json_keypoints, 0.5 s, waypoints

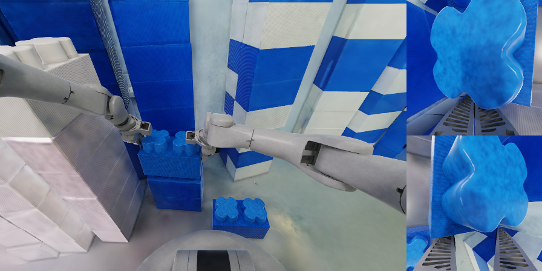R 650 25 476, 52 12 -84, 85 -8 52, 91. L 691 340 496, 47 0 -89, -88 9 -46, 0. Base. Camera 45 26 1052, 78 0 -62, 0 -100 0
{"right": {"points": [587.4, 10.3, 577.1, 603.2, 29.0, 447.2, 697.4, 20.2, 504.5]}, "left": {"points": [635.0, 340.6, 602.4, 682.0, 341.2, 491.6, 699.7, 339.4, 500.9]}, "base": [0.0, 0.0, 0.000]}

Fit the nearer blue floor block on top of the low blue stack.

{"right": {"points": [587.6, 10.6, 550.4, 603.6, 29.2, 420.7, 697.3, 20.4, 477.7]}, "left": {"points": [634.7, 340.8, 575.9, 681.8, 341.4, 465.0, 699.4, 339.6, 474.3]}, "base": [0.0, -0.1, -0.001]}
